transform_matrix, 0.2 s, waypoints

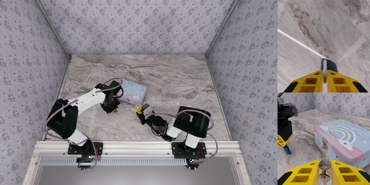R 213 -10 101, 76 64 -13, 64 -76 -1, 14. L 229 156 55, 4 -5 -100, 60 -80 6, 4. Camera -164 -8 945, 50 0 -86, 0 -100 0
right matrix: 0.105 0.644 0.758 0.213 0.081 -0.765 0.639 -0.010 0.991 -0.005 -0.133 0.101; gripper: 0.014
left matrix: 0.799 0.599 0.039 0.229 0.601 -0.798 -0.047 0.156 0.003 0.061 -0.998 0.055; gripper: 0.004

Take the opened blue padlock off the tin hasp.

right matrix: 0.101 0.652 0.751 0.211 0.100 -0.758 0.645 -0.009 0.990 0.010 -0.142 0.096; gripper: 0.008
left matrix: 0.794 0.608 -0.010 0.219 0.608 -0.794 0.005 0.162 -0.005 -0.010 -1.000 0.036; gripper: 0.000
